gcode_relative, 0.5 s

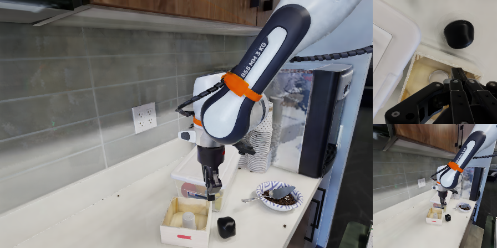R 428 62 129, -1 0 -100, -81 59 1, 0. Camera 100 469 526, 68 -66 -32, -71 -71 -4

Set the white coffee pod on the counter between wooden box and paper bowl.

G91 G1 X24.6 Y21.8 Z-2.5 A0.2 B-0.2 C10.5 S52.5
